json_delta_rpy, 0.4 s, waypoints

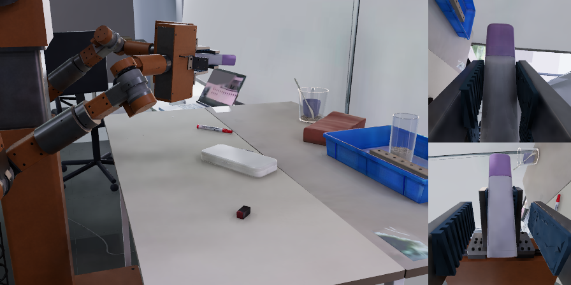R 422 -129 277, 70 71 -6, -9 0 -100, 44. L 456 -100 273, 70 -71 -6, 8 -1 100, 25. Camera 144 -1127 401, 28 91 -30, 96 -29 0

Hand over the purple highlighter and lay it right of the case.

{"right": {"position": {"x": 1.9, "y": 13.1, "z": -0.3}, "rotation": {"roll": -0.2, "pitch": -0.3, "yaw": 0.1}, "grip": 0.49}, "left": {"position": {"x": 1.0, "y": 2.0, "z": -1.6}, "rotation": {"roll": -0.4, "pitch": 0.3, "yaw": 0.0}, "grip": 0.16}}
